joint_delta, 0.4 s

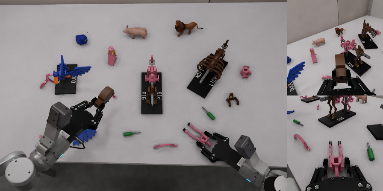R joints 56 69 -119 -101 54 -36 -4, 364 -200 16, 65 70 -30, 74 -67 1, 37. L joints -15 79 52 -123 -63 -9 13, 441 125 161, 78 -58 -26, -60 -80 0, 21. Camera 156 -5 848, 41 0 -91, -3 -100 -1

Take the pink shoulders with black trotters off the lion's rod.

R501519497493498494512502 L500500500500500500500479
